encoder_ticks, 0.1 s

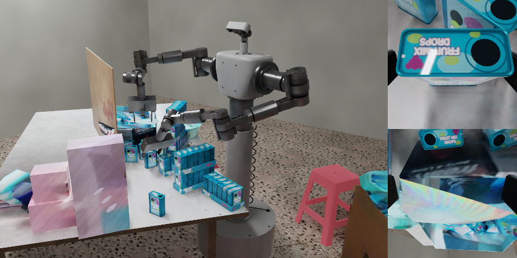R joints -7 68 8 -78 78 119 -10, 449 -380 238, -19 -38 -90, 90 -43 -1, 94. L joints 18 112 11 -40 -108 41 41, 492 -209 83, -1 -64 -77, -100 2 -1, 93. Camera 1334 1479 922, -53 -78 -34, -83 56 0
1964,2827,2143,1160,2939,3405,1936,94,2250,3322,2175,1595,816,2515,2518,93

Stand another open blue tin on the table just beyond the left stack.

1964,2827,2143,1160,2939,3405,1936,94,2250,3322,2175,1595,816,2515,2518,86
